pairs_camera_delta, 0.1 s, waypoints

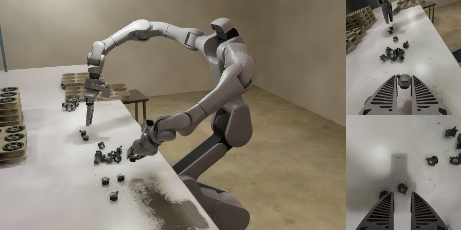R -450 40 2004, -16 98 15, 4 16 -99, 45. L -174 183 1634, -44 41 80, 89 12 43, 37. Base. Camera 820, 0 -94 -34

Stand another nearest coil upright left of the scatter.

R: position x=+9 y=+4 z=-15 rotation rx=+4.1 ry=-33.6 rz=-7.1 grip=+2 | L: position x=+11 y=+56 z=-18 rotation rx=+9.3 ry=-4.8 rz=-14.1 grip=-19 | base forward=+0 left=+0 turn_left=+0.0
